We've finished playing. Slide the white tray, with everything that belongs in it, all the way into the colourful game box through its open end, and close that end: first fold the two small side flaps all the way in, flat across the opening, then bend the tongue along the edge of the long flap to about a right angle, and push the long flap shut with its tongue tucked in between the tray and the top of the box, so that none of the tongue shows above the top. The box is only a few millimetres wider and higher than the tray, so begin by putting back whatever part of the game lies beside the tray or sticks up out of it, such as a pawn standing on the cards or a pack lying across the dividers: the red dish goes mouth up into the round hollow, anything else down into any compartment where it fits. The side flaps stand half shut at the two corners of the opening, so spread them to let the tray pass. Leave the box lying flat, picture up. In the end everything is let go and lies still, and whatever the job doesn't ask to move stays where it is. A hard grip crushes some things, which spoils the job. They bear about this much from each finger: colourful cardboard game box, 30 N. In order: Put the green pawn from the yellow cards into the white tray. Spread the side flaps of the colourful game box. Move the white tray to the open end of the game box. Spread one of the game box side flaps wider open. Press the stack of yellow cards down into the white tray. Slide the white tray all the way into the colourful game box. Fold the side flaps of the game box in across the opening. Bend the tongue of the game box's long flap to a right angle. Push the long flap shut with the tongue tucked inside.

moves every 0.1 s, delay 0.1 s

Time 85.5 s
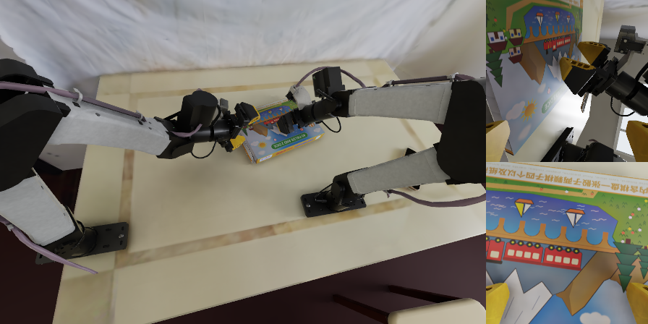C564 R554633359471585545583498556094 L515616334583538541534408517093

R500513487495498498500
R500513487495498498500
R500513487495498498500
R500513487495498498500 L503501501499501502500
R500513487495498498500 L506502502498501504500
R500513487495498498500 L510500505498501505500
R500513487495498498500 L515495507499501504500
R500513487495498498500 L515496507500500505500
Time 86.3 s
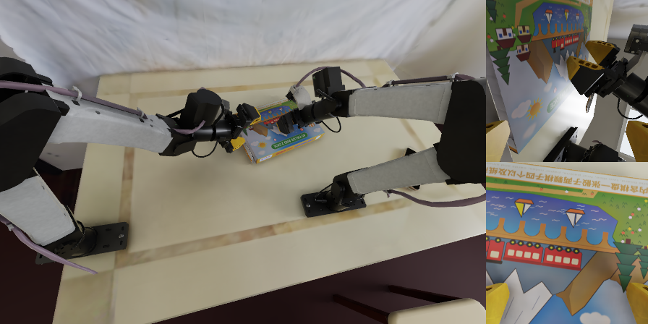C564 R554633359471585545583498556094 L516618334581544539539410521093

R501513487495498498500 L514498507500500505500
R500513487495498498500 L510502507501500503500
R500513487495498498500 L507504508503500501500
R500513487495498498500 L504508506503500499500
R500513487495498498500 L503510506504500498500
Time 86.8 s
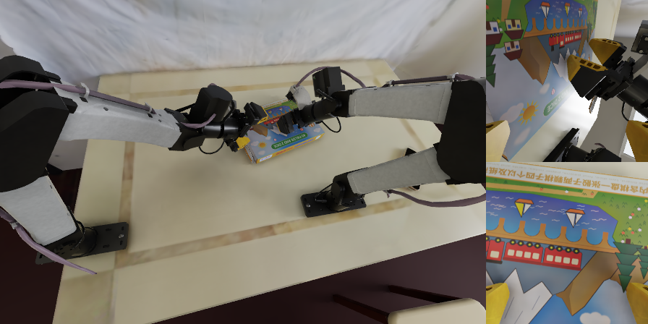C564 R554633359471585545583498556094 L520618335580547537542412522093

R500513487495498498500 L500513504503499499500
R500513487495498498500 L497519501501499500500
R500513487495498498500 L496523499
R500513487495498498500 L496525499498499504500
R501513487495498498500 L496524499498499504500
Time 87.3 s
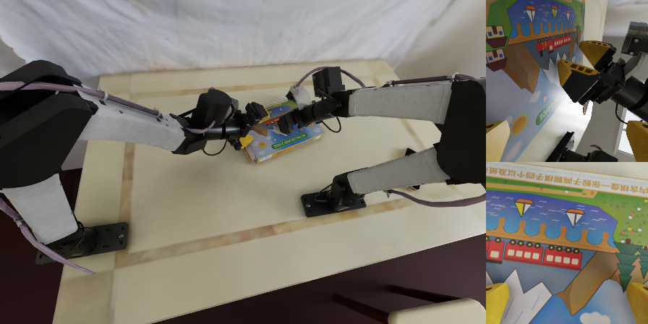C564 R554633359471585545583498556094 L522619337583540539536409517093

R500513487495498498500 L497521500499499503500
R500513487495498498500 L497517500499499503500
R500513487495498498500 L496517499498499504500
R500513487495498498500 L497510499498499504500
R501513487495498498500 L497502499498499504500
